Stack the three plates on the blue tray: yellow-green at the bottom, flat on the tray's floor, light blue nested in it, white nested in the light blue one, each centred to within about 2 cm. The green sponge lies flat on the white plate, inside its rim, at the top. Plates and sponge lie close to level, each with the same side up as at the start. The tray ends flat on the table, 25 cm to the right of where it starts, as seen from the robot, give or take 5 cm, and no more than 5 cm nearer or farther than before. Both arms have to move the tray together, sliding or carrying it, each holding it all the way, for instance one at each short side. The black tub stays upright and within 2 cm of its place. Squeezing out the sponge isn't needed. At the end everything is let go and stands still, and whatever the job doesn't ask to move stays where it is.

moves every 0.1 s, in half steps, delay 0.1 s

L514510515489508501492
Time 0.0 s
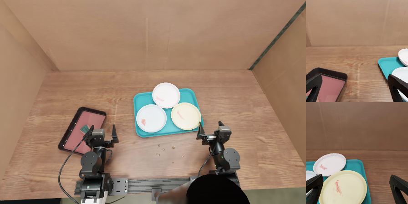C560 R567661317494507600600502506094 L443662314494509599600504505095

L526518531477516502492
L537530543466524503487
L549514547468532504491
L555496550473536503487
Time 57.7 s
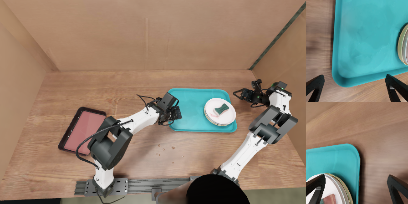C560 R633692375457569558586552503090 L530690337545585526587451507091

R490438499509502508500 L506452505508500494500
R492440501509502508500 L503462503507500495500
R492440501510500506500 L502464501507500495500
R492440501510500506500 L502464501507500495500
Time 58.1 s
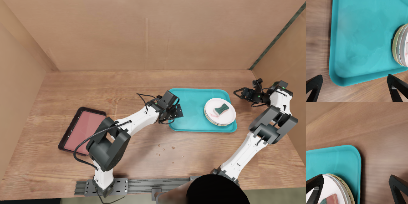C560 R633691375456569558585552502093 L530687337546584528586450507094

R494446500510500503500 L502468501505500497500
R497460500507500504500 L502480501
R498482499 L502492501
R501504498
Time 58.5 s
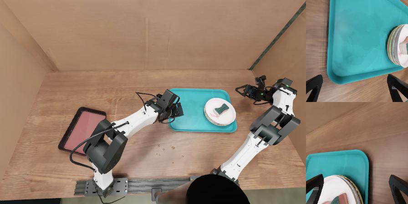C560 R632683375455565561584553505093 L531683338548583530586449506094

R500512497
R500512497
R500512497
R498512499
R500512500
R501512498
R501512498
R500510500
R500510500
R500510500
R500510500
R500510500
R500510500
R500510500
R500508500
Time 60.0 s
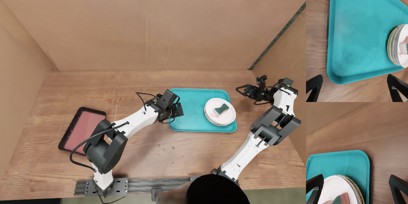C560 R632682375454565561584554505093 L531683338547583530586449506094

R500506500
hold
hold
hold
R495516503496502499460 L492512503496506499460
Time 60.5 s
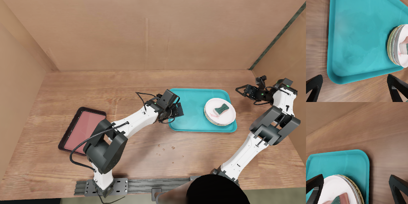C560 R632683375454565561584555505093 L531683338547583530586449506094

R488532505493504499460 L482528506493512499460
R482548506490506499460 L476542506490518499460
R473560501485506503469 L469556508487520500469
R467558501485504503481 L470572504486520501481
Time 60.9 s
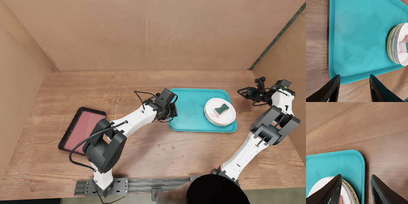C560 R633687375457566561585553502035 L529683339550582528585448503036

R468552504487504502495 L473586498485520503500
R476540500490504502500 L481576492485516503500
R481540497490502502500 L484574488487514502500
R483538498493502502500 L485572487487512502500
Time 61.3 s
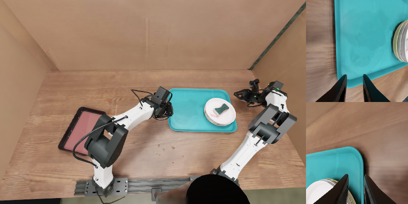C560 R631694376458569559585553498023 L526687341552583522585448498024

R480542499493500502500 L482578487486510504500
R478540495492500503500 L479576485486506504500
R480538496492500503500 L480574483486506504500
R481534497495500503500 L482570482486504504500
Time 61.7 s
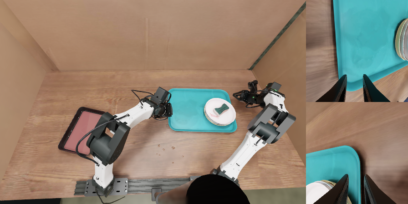C560 R631697376459570559585553496023 L526691341553582521585447495024

R481536497 L482572482486504504500
R480538496495498503500 L480576480485502505500
R480538496495498503500 L479576482485502505500
R480534496495498503500 L479572482485502505500
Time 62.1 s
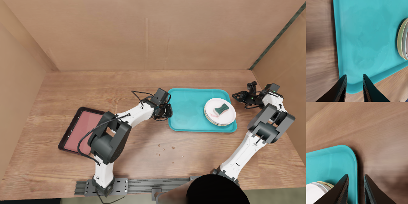C560 R631700377459570559585553496023 L527693341553582520584447495024

R480526496495498503500 L479564482488502505500
R480522496 L479560482488502505500
R481518497 L480556480488502505500
R481518497 L480556483488502505500
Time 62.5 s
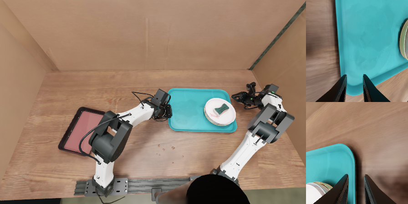C560 R631701376459570559585553496023 L526695341553582520584447495024

R481518497 L480556483488502505500
R481518497 L482546484489502504500
R484516497 L491526489493502502500
R491510498 L498506496
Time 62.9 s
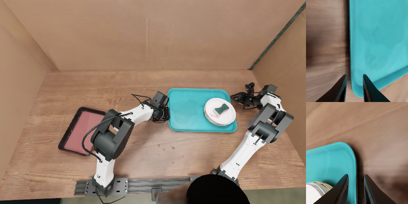C560 R628703376458570557584554496023 L524702339551585515586449497024

R497504497
hold
hold
hold
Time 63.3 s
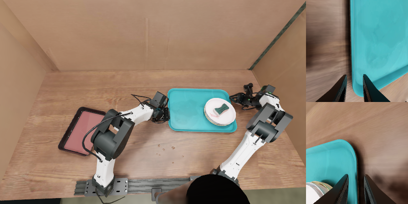C560 R628704376458571557584554495023 L524701339552584515585448497024

R502496501
hold
R502496501
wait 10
R495504509 L507510504
R486512517 L515520507
R480516520 L516522509
R476522516 L519514508
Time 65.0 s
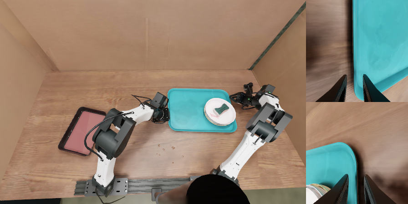C560 R628704378459570558585553496023 L524705339551585514586449497024

R479526509 L521498513
R485528503495498503500 L521490515
R491526498495500503500 L518486516505498497500
R494520498 L518486513
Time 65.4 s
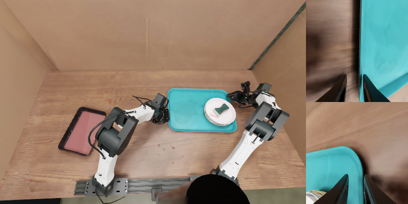C560 R625705380458570558585553497023 L524707339551585513586449498024

R494518500 L516490512
R495518503 L518494513
R495520503497498500476 L516494512504498498476
R496518502497498500476 L513494509503498500476
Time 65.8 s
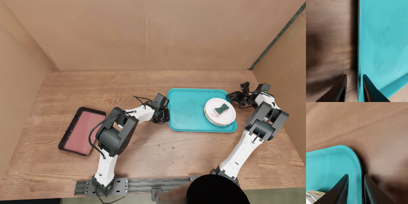C560 R625706380458570557584554496015 L525707340552584514585448497016

R495510503499498502494 L510496506502498501493
R495508503499498502495 L510496506
R496508505499498502495 L510496506
R496508505 L510496506
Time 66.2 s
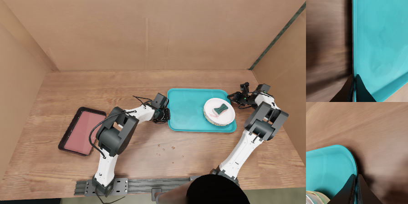C560 R625707380458570557584554496006 L525707340552584514585447497005

R496508502 L509494505
R496506499 L506494502
R496502499 L506488502
R496496499 L506484502
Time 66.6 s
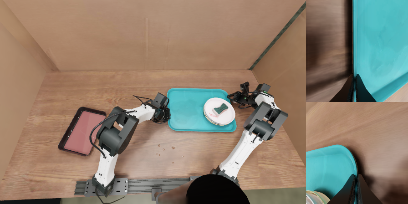C560 R625707380458570557584554496006 L526707341552584514585448498005

R496488499 L506478502
R497482500 L506472502
R497478500 L506470502
R497474500 L506468502
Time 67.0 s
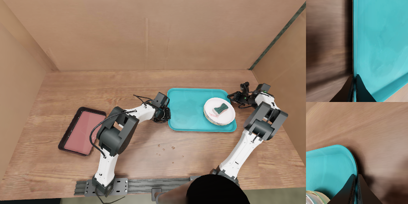C560 R625707380457570557584554496006 L526707341551585513586449498005

R499476502 L505468504
R497476503 L506468505505500497496
R497476503 L506470505505500497496
R497476503 L506470505507500498496
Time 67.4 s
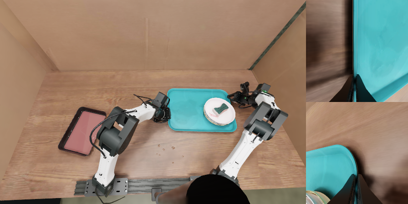C560 R625707380457571556584554496006 L526706340551585512586449499005

R497476503 L506470505507500498496
R497476503 L506470505507500498496
R497476503 L506470505507500498496
R499478504 L506472508508500497496
R499478504 L506476508508500497496
R500478506 L506478508507500495496
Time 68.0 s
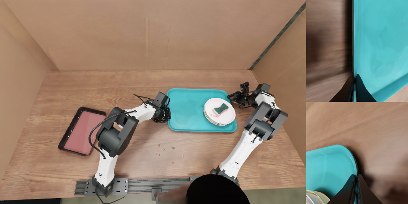C560 R625706380457571556584554496006 L525706340550586512586450499005

R500480506 L506480508507500495496
R500480506 L506482508504500495496
R502482504 L506484505504500495496
R500482503 L506486505504502495496
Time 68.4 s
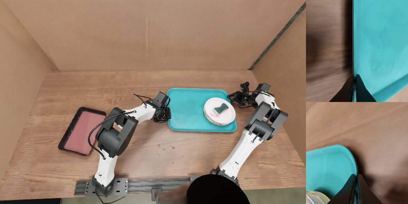C560 R625706380457571556584555495006 L525705340549586514587450499005

R500484503 L506488505
R500486503 L506490502
R500488503 L506494502
R499490502 L504494501
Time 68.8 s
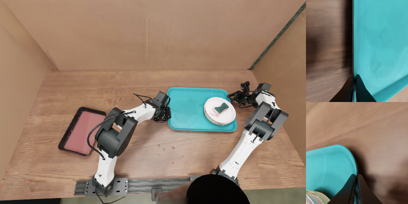C560 R625705380457570556584555495006 L525704341549586515587450498005

R499492502 L504496501
R499494502 L504496501
L504498501
L504498501
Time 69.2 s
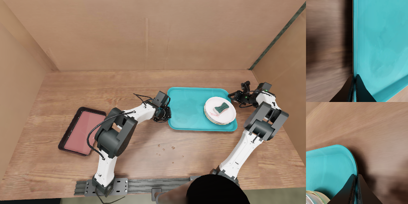C560 R625704380457570557584554496006 L525703341550585515587450498005

L506498500
R494496500 L500496500
R492496501 L497496500
R480496499 L486496498
R467498495 L474496496
R450506494 L457500495
R438512492 L446504493
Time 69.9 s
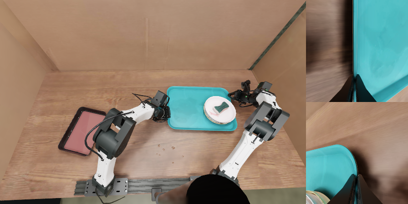C560 R623701381458570558584554497006 L523702341550585517586450497005

R428518488 L437508488494502498496
R425520486494502500495 L432510487495502496496
R421518485494502500495 L428510486495502496496
R419518483493502502495 L427510487494504495496
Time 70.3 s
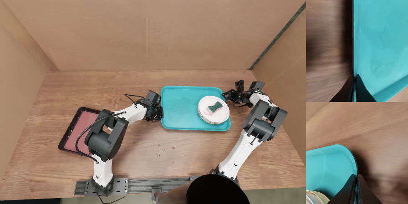C560 R613701381458569559584553498006 L513701341550585518587450498005

R419520483492502501495 L428508486493504496496
R419522481490502502495 L428508483493504496496
R418524479492502503495 L426510479493504496496
R418524479493502502495 L426510479494504495496
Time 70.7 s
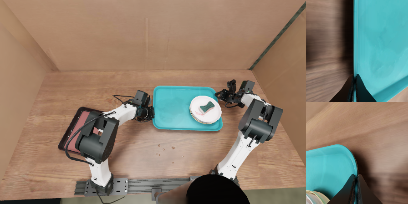C560 R601700380458569559585553498006 L501701341550585518587450498005

R418526479492502503495 L426512479494504495496
R419526481490502502495 L429512478491506495496
R420526479490502502495 L430512477491506495496
R423524479492502501495 L433512477492506493496
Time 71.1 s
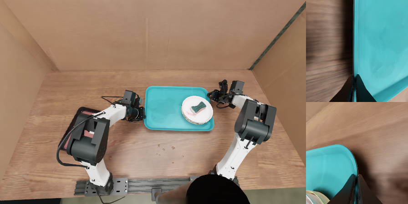C560 R588700380458569558585553498006 L488701340549585518587450498005

R446524480493502502495 L456512478494506495496
R453524481493502502495 L463512476495506493496
R457526479493502502495 L466512476492506493495
R457526479493502502495 L468514473491506492496
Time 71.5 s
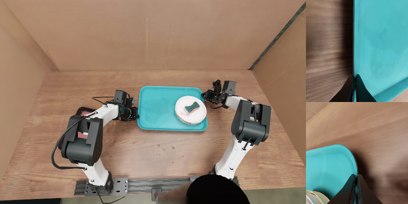C560 R579700379458570558585553497006 L479700340549585519587451498005

R460526482494502500495 L474516475491506492495
R467526483 L478518476492506491496
R477526483 L488518474492506491496
R486532483 L497524473489506491496
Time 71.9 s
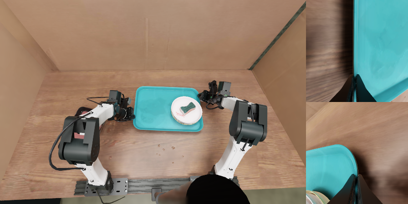C560 R573701379458570558585553497006 L473700340548585520587451498005

R492536482 L504530471489506491495
R493540484 L505532473489506491495
R495544485 L506538471488504490496
R495548485494500500495 L506542471488504490496
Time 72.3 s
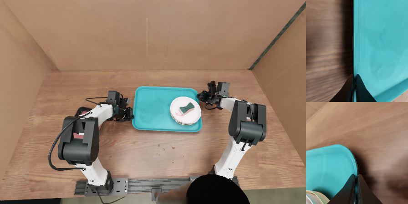C560 R573701379459569559585553497006 L472701341548585521588452497005

R494550482493500499495 L509542468485504490496
R494552479490500499495 L507540467482504490496
R495552478489500501495 L509538465482504490496
R495552478490500499495 L509538465482504490495
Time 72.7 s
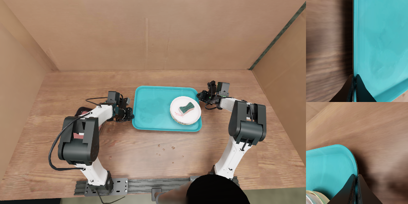C560 R573701379459569560585553498006 L472701341548585522587452496005

R496552480490500499495 L509538465482504490495
R494552479489500501495 L509538465482504490495
R496544483492500501495 L509532468484504491495
R496530489 L509522474487504491495
R497514497 L512508484492504491496
